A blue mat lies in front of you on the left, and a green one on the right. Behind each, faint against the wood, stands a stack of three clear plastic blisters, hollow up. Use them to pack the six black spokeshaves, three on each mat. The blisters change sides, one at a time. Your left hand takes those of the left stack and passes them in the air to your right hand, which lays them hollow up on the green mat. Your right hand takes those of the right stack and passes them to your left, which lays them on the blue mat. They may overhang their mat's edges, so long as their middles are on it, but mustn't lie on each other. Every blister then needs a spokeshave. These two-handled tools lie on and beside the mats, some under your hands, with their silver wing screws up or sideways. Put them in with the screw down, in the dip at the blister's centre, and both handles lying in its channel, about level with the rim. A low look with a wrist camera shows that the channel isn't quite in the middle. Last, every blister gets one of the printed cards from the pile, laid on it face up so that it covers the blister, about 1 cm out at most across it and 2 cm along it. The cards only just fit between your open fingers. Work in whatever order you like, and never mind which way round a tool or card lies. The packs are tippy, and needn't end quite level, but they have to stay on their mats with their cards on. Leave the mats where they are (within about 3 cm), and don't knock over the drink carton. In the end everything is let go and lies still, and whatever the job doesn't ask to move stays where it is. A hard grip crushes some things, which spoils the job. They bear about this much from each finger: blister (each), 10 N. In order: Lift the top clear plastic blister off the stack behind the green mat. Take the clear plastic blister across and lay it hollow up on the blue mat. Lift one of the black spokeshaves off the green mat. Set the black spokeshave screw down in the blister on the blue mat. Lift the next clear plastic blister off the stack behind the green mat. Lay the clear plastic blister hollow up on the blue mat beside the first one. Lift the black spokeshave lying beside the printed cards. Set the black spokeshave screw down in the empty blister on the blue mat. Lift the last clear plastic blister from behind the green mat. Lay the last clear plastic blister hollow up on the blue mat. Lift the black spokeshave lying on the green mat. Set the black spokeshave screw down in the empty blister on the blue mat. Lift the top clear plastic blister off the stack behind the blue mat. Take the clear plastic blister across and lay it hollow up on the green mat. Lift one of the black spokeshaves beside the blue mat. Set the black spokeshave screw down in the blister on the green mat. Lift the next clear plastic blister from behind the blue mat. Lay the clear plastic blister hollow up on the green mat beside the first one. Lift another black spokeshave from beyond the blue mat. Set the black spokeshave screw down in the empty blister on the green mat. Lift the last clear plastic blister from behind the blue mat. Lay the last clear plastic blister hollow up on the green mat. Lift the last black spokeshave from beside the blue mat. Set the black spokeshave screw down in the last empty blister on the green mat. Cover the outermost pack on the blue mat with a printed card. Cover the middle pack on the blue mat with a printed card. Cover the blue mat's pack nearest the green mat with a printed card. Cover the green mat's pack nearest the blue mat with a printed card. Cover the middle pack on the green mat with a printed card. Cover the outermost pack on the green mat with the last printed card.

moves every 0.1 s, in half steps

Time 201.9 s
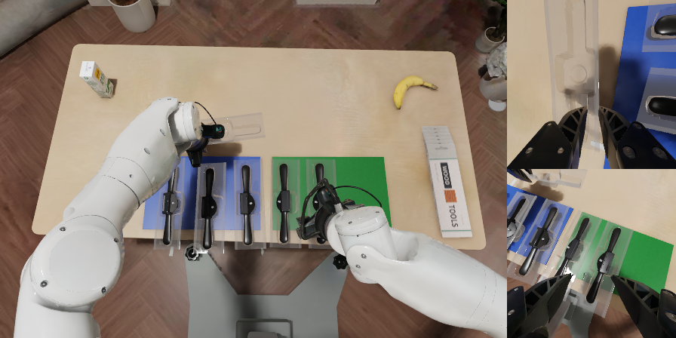C573 R536687283487593534593499538063e609611221 L462705335505597522510522403015e440607252

R487466519504466504500 L496458500
R485466517502464504500 L496448500
R485466519502464502500 L500444498
R485466519504464502500 L501446492502502500500
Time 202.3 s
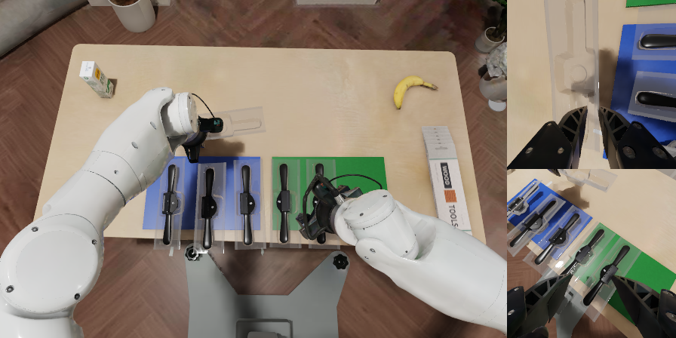C573 R533680286476592530578500562063e609608221 L462695334506597522510521403015e436600251

R483466517502464504500e497462510 L511456481502504496500
R483468515502464504500e493452514 L516466473502502494500
R485464523504464502500 L526480462501502492500
R483464521504464502500 L529486456501504490500
